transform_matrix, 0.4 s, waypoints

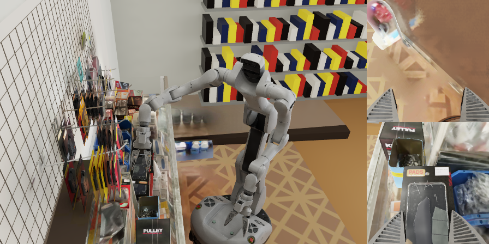R 683 -273 188, 50 31 -81, 64 -76 11, 79. L 437 241 -181, 49 3 -87, 3 -100 -2, 119. Base. Camera 1580 790 1446, -64 -53 -56, -64 77 0
right matrix: 0.580 0.645 0.498 0.683 0.574 -0.757 0.312 -0.273 0.578 0.105 -0.809 0.188; gripper: 0.079
left matrix: 0.871 0.025 0.490 0.437 0.013 -1.000 0.029 0.241 0.490 -0.019 -0.871 -0.181; gripper: 0.119
base: 0.000 0.000 0.000

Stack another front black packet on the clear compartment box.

right matrix: 0.658 0.691 0.298 0.695 0.626 -0.723 0.293 -0.276 0.418 -0.006 -0.908 0.145; gripper: 0.073
left matrix: 0.872 0.025 0.489 0.437 0.013 -1.000 0.029 0.241 0.490 -0.019 -0.872 -0.181
base: 0.000 0.000 0.001
